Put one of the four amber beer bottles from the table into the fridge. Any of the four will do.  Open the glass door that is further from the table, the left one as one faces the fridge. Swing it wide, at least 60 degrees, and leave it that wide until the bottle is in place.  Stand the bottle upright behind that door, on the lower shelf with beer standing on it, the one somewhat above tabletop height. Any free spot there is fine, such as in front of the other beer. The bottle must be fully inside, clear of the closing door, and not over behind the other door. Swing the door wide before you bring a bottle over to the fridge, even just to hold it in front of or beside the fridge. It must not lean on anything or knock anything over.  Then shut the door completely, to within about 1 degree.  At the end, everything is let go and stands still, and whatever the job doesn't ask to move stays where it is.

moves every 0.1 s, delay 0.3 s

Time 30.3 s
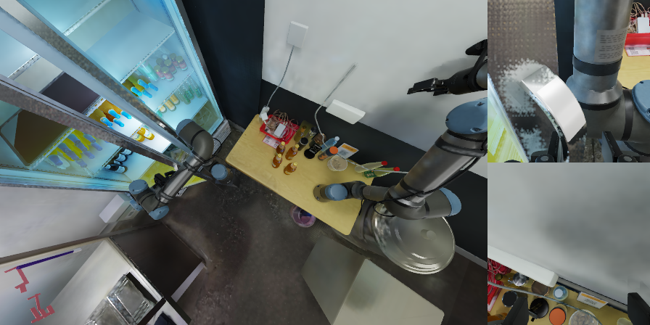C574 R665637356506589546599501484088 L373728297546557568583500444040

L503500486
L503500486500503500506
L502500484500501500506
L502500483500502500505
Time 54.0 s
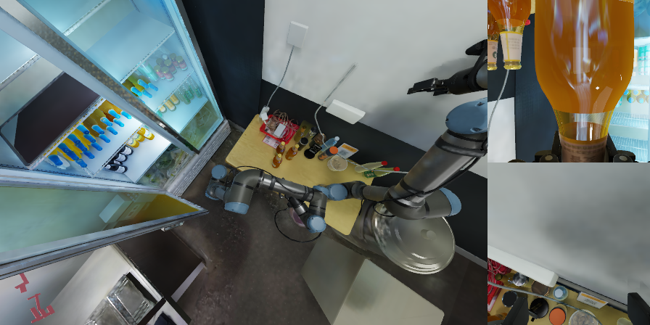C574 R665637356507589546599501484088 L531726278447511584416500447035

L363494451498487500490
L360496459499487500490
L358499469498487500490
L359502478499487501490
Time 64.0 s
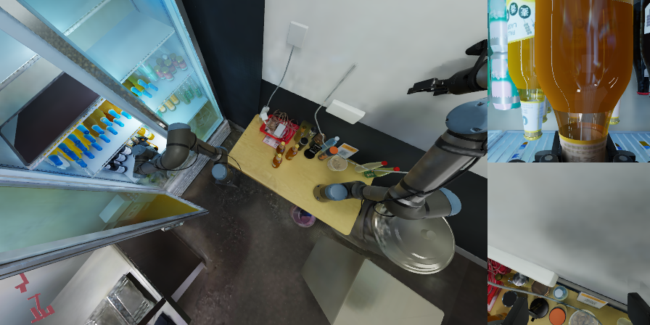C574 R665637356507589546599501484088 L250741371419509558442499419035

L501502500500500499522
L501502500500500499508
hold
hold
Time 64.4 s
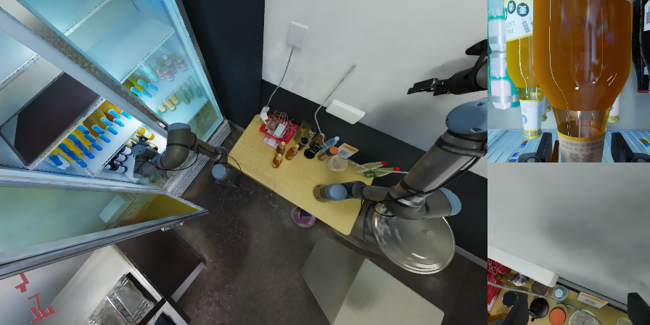C574 R665637356507589546599501484088 L250741371419508558442499419060

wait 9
L515496485
L550489456
L585486435
L582490446
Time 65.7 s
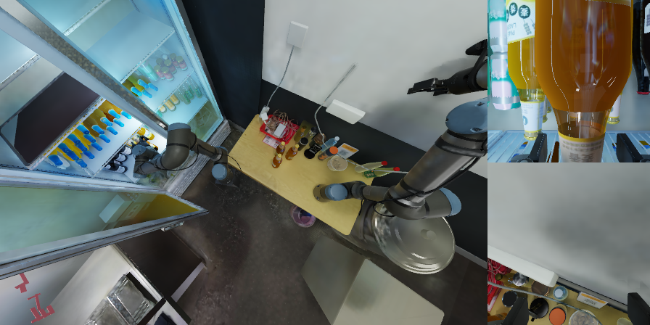C574 R665637356507589546599501484088 L250741371419509558442499419064

L546496474
L513500495
hold
hold
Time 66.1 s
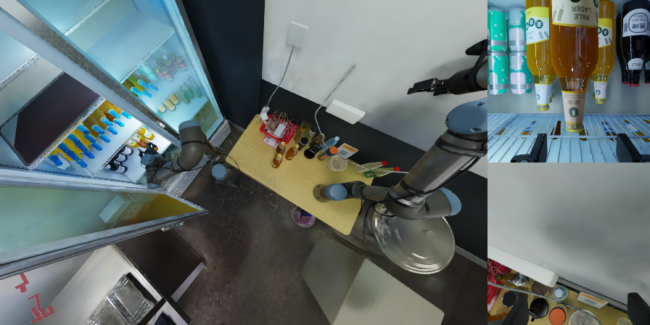C574 R665637356507589546599501484088 L275737352419508558442499419064

hold
L500500498
L501497491
L501492481501500500500
L503486470502500501500
L505482460502500502500
L508480452501499503500
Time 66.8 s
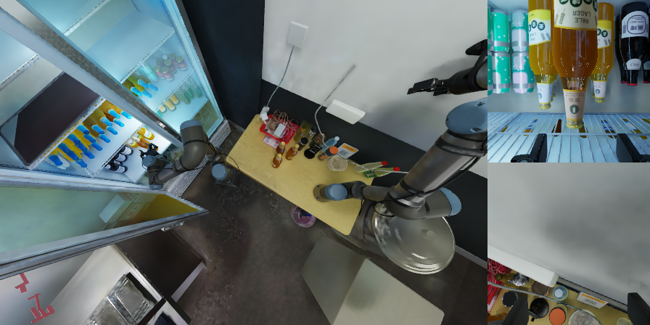C574 R665637356507589546599501484088 L277737351419509558442499419064

L513479445500499503500
L518477440500499503500
L525476436500500503500
L531476435499499503500
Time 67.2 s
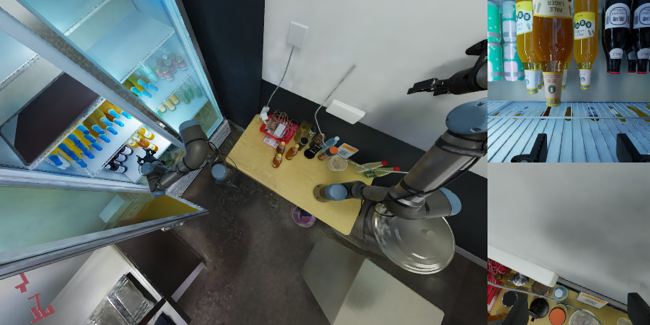C574 R665637356507589546599501484088 L279730336419505558442499419064

L538478435499499503500
L545479437498499502500
L551482441497500501500
L556484445496499500500
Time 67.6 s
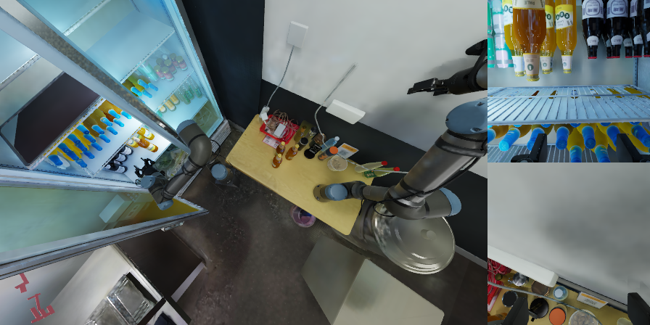C574 R665637356507589546599501484088 L288722313418503557443496418064

L559488450495499499500
L563492457495499498500
L565495464495499497500
L565498471496498496500
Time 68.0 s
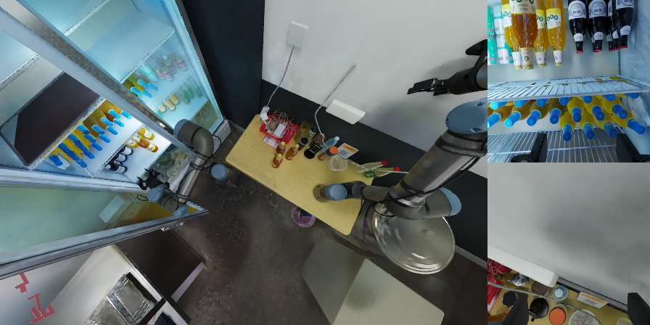C574 R665637356507589546599501484088 L307715292418504557443492418064

L564501478496498494500
L562504484496498493500
L559505489497499492500
L555506494498498492500
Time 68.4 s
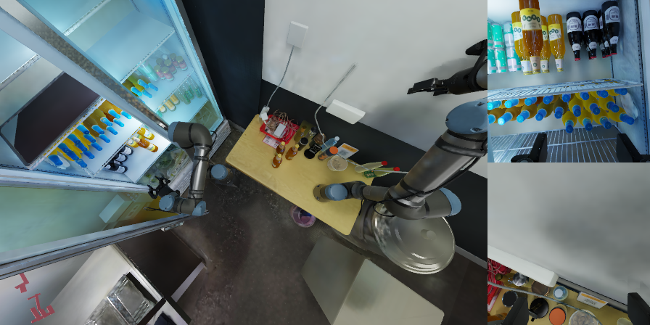C574 R665637356507589546599501484088 L330713279417510555444490418064

L551507499498498492500
L546507502498498492500
L540507504500499492500
L534507505501498492500
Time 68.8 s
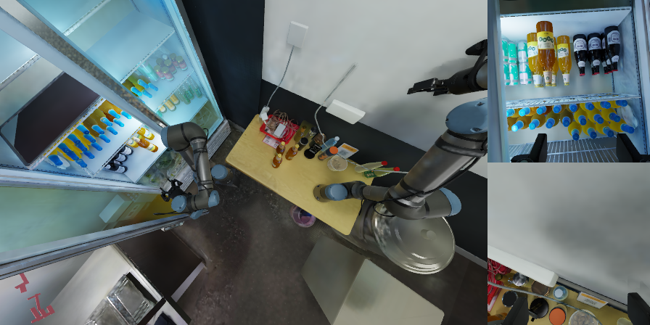C574 R665637356507589546599501484088 L351715276418521553445492417064

L529506505501498494500
L523505505500498495500
L516503504500499496500
L509502503
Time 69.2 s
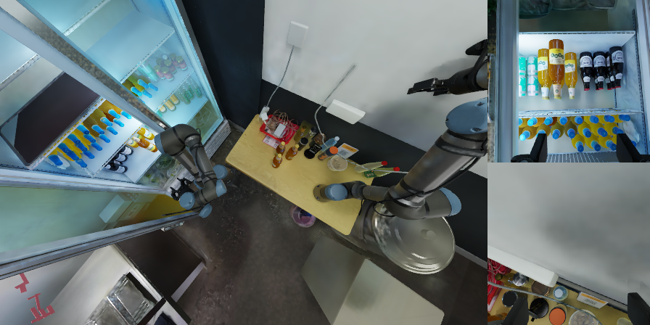C574 R665637356507589546599501484088 L365718277419529551446496416064

L504501501
hold
hold
hold
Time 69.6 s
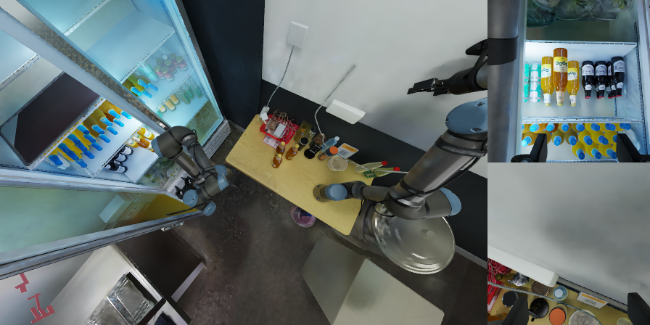C574 R665637356507589546599501484088 L371719278420533550447499415064

hold
L502498498
L506493491500502500500
L512485479500503499500
L518479467500505498500
L522475454499505498500
L524476442499507498500
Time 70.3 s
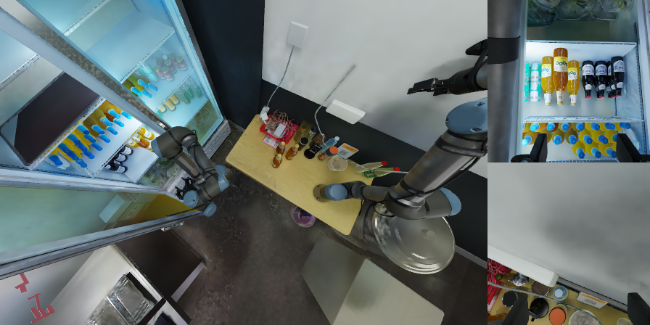C574 R665637356507589546599501484088 L372718277420533551446499416064

L523479430499508498500
L520485420499509497500
L514492411498509497500
L507502406498509497500
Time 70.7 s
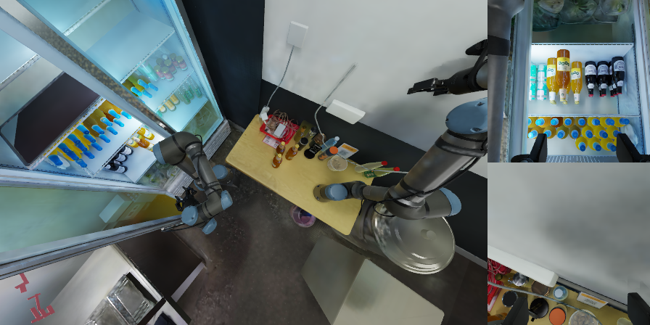C574 R665637356507589546599501484088 L380709259425535556440500420064

L498513403498509498500
L490523405498509498500
L481531409498509498500
L475537417498508498500
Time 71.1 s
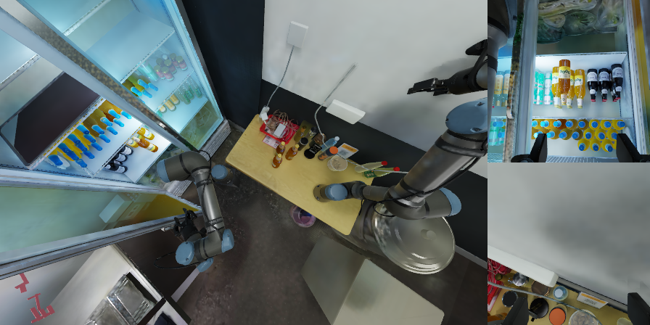C574 R665637356507589546599501484088 L385707227433539563431500427064

L471540427498507498500
L470540439498506499500
L471536452499506499500
L476529465499504500500
